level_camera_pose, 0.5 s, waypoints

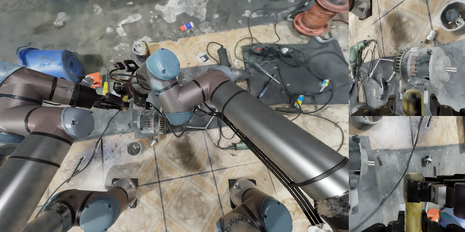R -219 492 207, -64 77 7, -77 -64 0, 25. L -223 490 157, 64 76 0, -76 64 1, 52. Camera 739, -1 97 23, 100 1 0
R445623302436577507423436500025 L444622289564576500424564501052

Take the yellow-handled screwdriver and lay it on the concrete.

R445623302436577507423436500000 L444623289564577500423564500012
